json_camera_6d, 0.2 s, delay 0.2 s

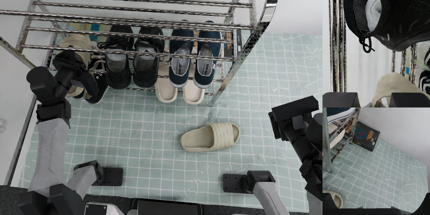R 379 33 653, 6 -60 80, 89 -33 -32, 49. L -305 -194 714, 31 -84 45, 1 47 88, 10. Camera 915, 0 -30 -96
{"right": {"position": [0.379, 0.033, 0.653], "rotation": [-0.454, -0.730, -0.510, 0.888, -0.330, -0.319], "gripper": 0.049}, "left": {"position": [-0.305, -0.194, 0.714], "rotation": [0.950, 0.271, -0.154, 0.008, 0.471, 0.882], "gripper": 0.010}}

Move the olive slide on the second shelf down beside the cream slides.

{"right": {"position": [0.379, 0.033, 0.653], "rotation": [-0.455, -0.730, -0.509, 0.888, -0.331, -0.319], "gripper": 0.049}, "left": {"position": [-0.305, -0.188, 0.709], "rotation": [0.948, 0.270, -0.170, 0.013, 0.501, 0.865], "gripper": 0.000}}
